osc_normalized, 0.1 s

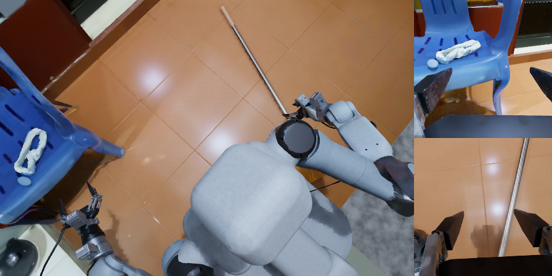R 28 -487 232, 48 1 -88, -8 -99 -6, 73. L 421 328 537, 93 -26 -25, -27 -96 0, 101. Camera 97 23 1435, 11 -13 -99, -76 -65 0

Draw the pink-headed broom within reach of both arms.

[-0.138, -0.015, -0.108, -0.010, 0.088, -0.058, -0.36, 0.000, 0.000, 0.000, 0.000, 0.000, 0.000, -1.00]
